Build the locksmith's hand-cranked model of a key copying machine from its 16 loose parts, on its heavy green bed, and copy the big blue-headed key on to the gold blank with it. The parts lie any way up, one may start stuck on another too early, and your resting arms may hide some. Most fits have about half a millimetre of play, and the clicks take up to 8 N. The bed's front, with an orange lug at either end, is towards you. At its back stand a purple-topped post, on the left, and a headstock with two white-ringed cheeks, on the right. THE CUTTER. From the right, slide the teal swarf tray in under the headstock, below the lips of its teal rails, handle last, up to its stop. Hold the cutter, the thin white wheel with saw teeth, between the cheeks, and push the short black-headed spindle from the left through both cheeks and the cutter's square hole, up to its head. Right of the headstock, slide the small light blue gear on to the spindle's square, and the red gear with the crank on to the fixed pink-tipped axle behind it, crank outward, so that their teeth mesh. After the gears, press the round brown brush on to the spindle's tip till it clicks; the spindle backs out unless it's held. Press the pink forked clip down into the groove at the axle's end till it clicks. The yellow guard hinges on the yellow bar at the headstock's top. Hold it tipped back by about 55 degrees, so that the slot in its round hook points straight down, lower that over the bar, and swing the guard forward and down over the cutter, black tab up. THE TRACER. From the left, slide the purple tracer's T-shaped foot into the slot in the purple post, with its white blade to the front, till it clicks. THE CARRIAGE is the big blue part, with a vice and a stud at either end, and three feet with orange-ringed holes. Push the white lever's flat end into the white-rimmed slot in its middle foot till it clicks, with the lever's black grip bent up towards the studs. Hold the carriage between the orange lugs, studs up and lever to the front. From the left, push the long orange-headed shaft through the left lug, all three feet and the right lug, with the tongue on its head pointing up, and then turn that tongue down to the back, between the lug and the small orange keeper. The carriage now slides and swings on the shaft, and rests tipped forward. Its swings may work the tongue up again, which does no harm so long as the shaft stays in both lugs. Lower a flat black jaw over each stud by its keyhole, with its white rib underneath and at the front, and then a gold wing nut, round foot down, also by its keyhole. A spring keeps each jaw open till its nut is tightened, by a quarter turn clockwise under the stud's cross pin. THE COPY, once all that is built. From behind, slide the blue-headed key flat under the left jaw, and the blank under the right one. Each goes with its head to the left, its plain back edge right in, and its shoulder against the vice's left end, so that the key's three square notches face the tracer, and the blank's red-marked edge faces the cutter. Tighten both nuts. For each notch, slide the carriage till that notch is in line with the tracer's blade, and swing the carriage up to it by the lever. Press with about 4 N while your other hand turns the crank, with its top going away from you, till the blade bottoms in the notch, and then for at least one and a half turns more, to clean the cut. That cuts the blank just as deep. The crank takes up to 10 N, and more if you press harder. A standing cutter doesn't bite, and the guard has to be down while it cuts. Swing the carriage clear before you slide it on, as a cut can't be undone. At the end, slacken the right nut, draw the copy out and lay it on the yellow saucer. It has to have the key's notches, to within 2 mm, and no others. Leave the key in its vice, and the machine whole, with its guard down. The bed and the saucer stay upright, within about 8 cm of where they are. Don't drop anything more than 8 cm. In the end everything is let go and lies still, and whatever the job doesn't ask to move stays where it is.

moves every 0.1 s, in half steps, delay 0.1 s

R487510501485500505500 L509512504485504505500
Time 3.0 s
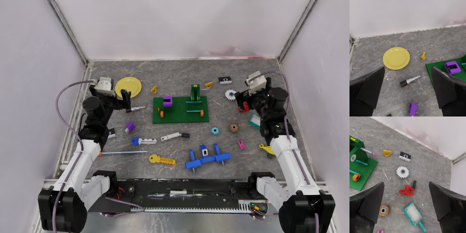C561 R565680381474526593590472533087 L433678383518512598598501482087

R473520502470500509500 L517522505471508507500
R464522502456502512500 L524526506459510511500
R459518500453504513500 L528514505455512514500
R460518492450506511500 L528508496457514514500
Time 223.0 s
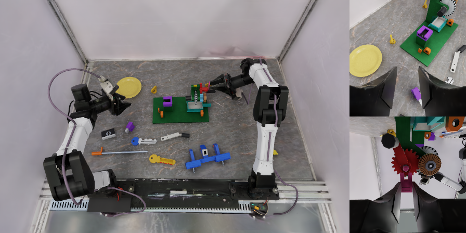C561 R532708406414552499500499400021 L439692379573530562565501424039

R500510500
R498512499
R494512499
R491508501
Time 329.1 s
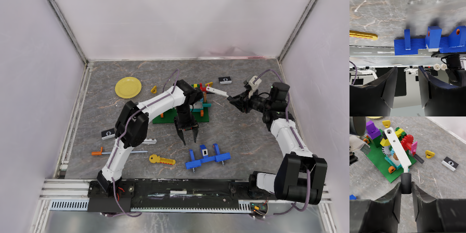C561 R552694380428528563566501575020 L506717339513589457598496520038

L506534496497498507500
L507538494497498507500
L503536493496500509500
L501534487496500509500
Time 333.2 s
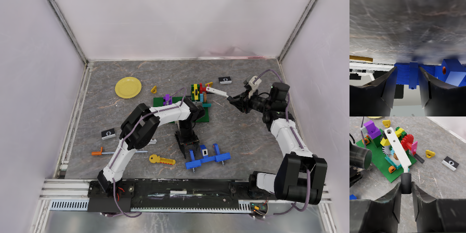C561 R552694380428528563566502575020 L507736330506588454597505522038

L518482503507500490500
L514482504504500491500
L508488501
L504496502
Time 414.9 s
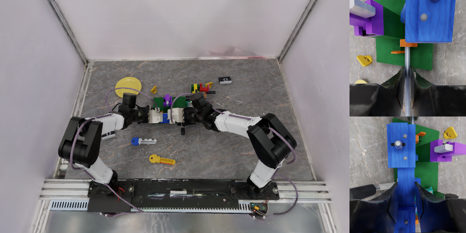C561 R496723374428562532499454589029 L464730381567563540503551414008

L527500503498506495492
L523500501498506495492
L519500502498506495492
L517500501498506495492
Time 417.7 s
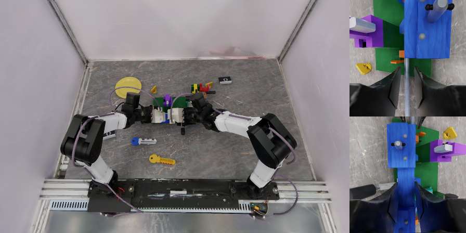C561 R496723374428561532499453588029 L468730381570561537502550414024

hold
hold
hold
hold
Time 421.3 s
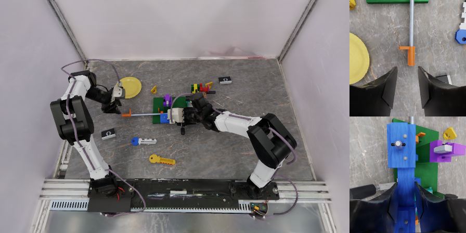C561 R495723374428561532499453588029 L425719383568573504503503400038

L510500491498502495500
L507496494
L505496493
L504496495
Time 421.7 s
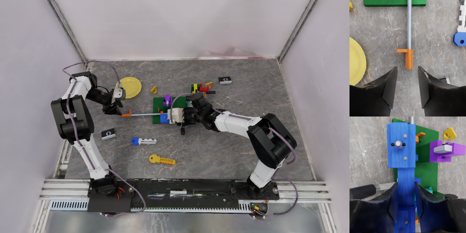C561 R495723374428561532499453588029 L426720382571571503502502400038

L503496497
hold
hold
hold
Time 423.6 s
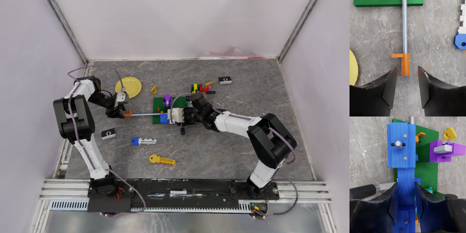C561 R495723374428561532499453588029 L429725380571571501501501400038

L502528510
L503532508
L503530508
L502526510
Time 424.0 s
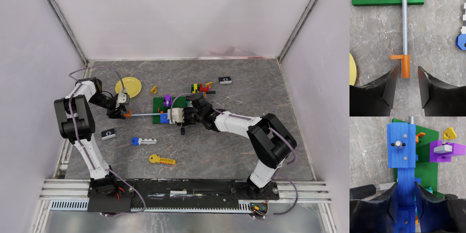C561 R495723374428561532499453588029 L429727380571571502501502400038

L501522509
L499520506
L499520506
L500520504
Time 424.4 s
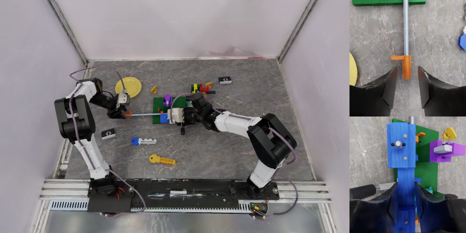C561 R495723374428561532499453588029 L429728381570571502501503400038

L500518504
L499510502
hold
hold
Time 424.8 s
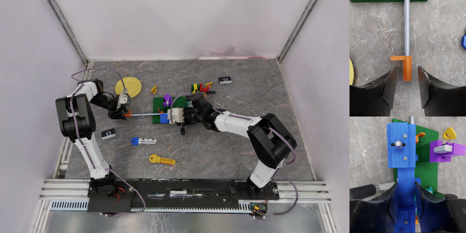C561 R495723374428561532499453588029 L429730381571571502502501400038

hold
L500498500500500500462
L500498500500500500462
L500498500500500500474
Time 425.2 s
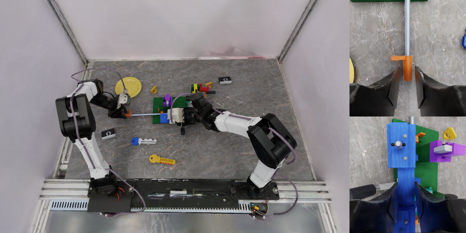C561 R495723374428561532499453588029 L429730381570571502502501400022

L500498500500500500484
L500498500500500500484
L500498500500500500484
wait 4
L501498503509500499506
L500498504519500497500
L503498503525500498500
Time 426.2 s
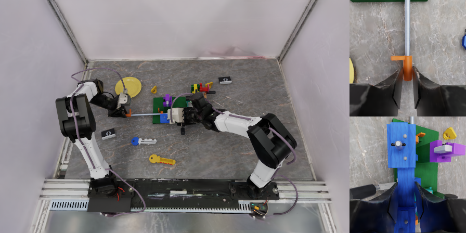C561 R495723374427561532499453588029 L429731381571571502502502400017

L505490504532500496500
L508486508534502497500
L509486508535502495500
L511486509533504494500
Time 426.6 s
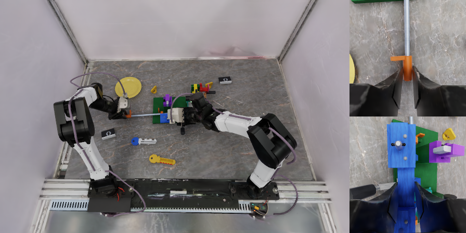C561 R495723374427561532499453588029 L430731380570571511503512401017

L514486508534504493500
L517486507535504493500
L518484508536506491500
L521484507536506491500
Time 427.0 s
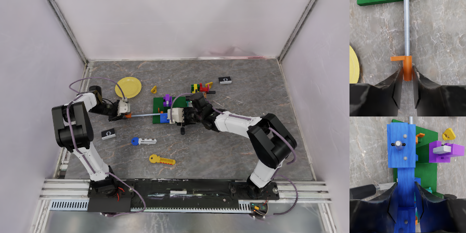C561 R495723374427561532499453588029 L430732380569569519504524403017

L521484507534508491500
L534484506531508489500
L547482507524508489500
L562482507520508489500
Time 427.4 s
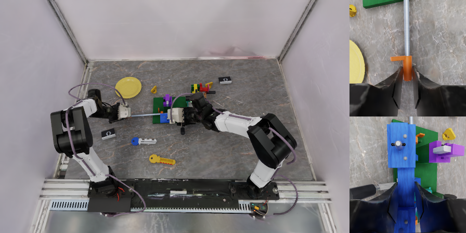C561 R495723374427561532499453588029 L430732380569567528504535406017

L577482509514510488500
L592482509511510489500
L606480506508514486500
L620480499507516479500
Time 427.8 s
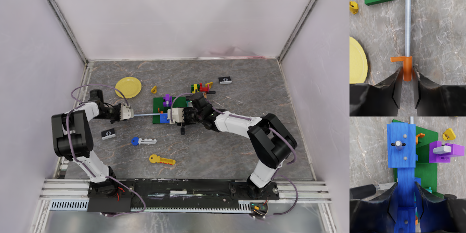C561 R495722374427561532499453588029 L430732381563570533505539408017

L634478496506520475500
L648478493506524470500
R501504503 L645476490506528466506
R501504503 L642474488506532459500
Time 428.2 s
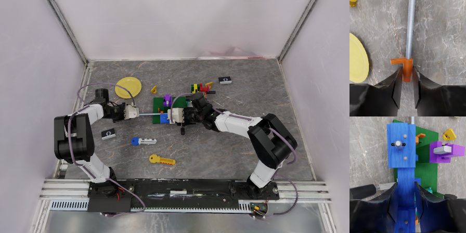C561 R495722374427561531499453588029 L431733382553576537508539408018

R501504503 L643474487507536453500
R501504503 L647472486505536452500
R501504503 L646472484507538453500
R501504503 L646472484506538455500
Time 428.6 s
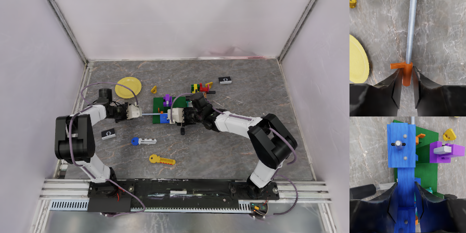C561 R495722374427561531499453588029 L433734383551577538509540409018

R501504503 L644472483507540453500
R501504503 L644470483507540453500
R501504503 L644470483507542453500
R499504502 L644470483507542453500
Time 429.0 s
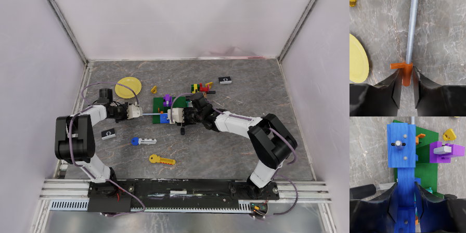C561 R495722374427561531499453588029 L433734383551577539510540409018

R501504503 L644470483507542453500
R501504503 L644470483507542453500
R501504503 L644470483507542453500
R501504503 L644470483507542453500
R501504503 L644470483507542453500
R501504503 L644470483507542453500
R501504503 L644470483507542453500
R501504503 L500500500500500500500
R501504503
R501504503 L496500498
R501504503
R501504503 L500500500501502498517
R501504503 L500500500501502498517
R501504503 L500500500501502498515
L500498504
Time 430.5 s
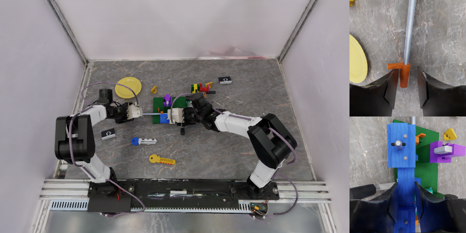C561 R495723374427561531499453589029 L433734382551577538510538408034

L500496504
L499496506
L499498506
L500498504
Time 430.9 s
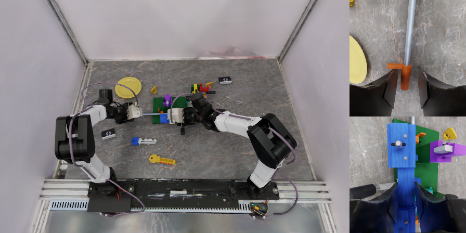C561 R495723374428561532499453588029 L433734382551577538510538408035

L500498504
L500498504
L500498504
L500498504
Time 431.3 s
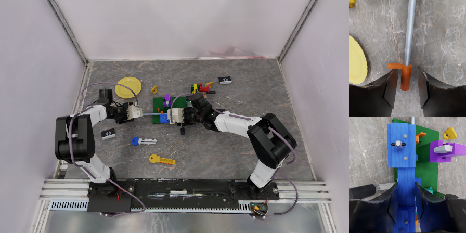C561 R495723374428561532499453588029 L433734382552577538510539408035

L500498504
hold
hold
hold
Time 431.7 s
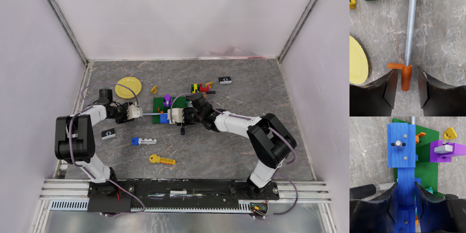C561 R495723374428561532499453588029 L433733382552576538510539409035

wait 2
L496482490498502499500
L494464478496502498500
L489440469492506494500
L484414467489508491500
L476406479480512485500
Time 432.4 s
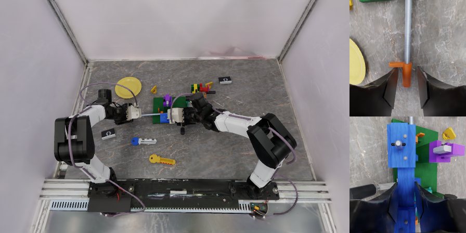C561 R495723374428561532499453588029 L433731380554577535508536407035

L476416481472516479500
L475438476463518475500
L479462467453520472500
L488482462454518474500
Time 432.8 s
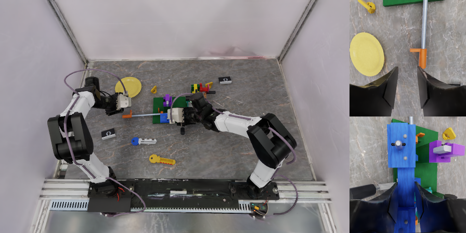C561 R495723374428561532499453588029 L427718384561574528506531405035

L498488464460516477500
L505490463470512483500
L510494467481508490500
L510498472488504493500
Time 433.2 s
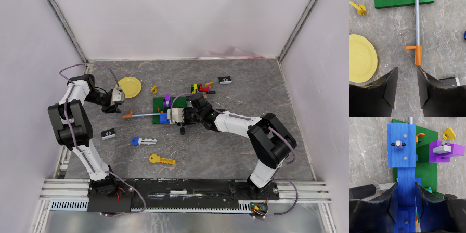C561 R495723374428561532499453588029 L425718383569571513501517401035

L509500480491502496500
L509506484493502497500
L509508484492500499500
L507508483490500498500
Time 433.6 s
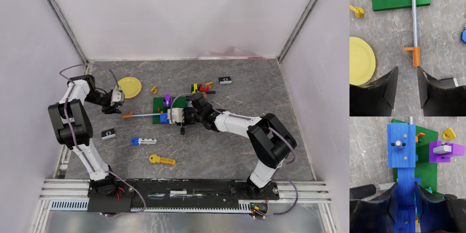C561 R495723374428561532499453588029 L426718383570570511500516401035

L505508483490500498500
L506506481490500498500
L506506481490500498500
L506504481490500498500
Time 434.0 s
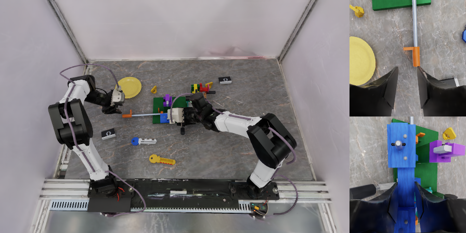C561 R495723374428561532499453588029 L426719383570570511500516401035

L505504483490500498500
L504502484492500499500
L504502486492500499500
L503502488
L501502494
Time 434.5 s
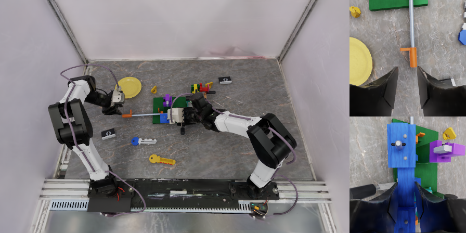C561 R495723374428561532499453588029 L426719382571570509500513401035

L502502496
hold
hold
hold
